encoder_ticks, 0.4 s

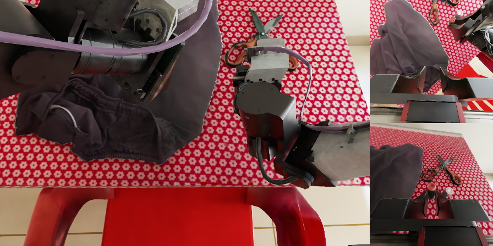R joints 53 113 44 46 53 13, 358 -142 56, 97 -4 -23, -2 -100 9, 19. L joints -50 103 84 -26 -1 -1, 307 37 154, 45 -53 -72, -76 -65 0, 40. Camera 44 7 552, 40 -3 -92, -4 -100 2
2651,3334,2548,2576,2652,2198,19,1480,3225,3000,1747,2042,2041,40

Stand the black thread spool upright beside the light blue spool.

2660,3455,2544,2888,2721,2099,1,1480,3225,3000,1747,2042,2041,40
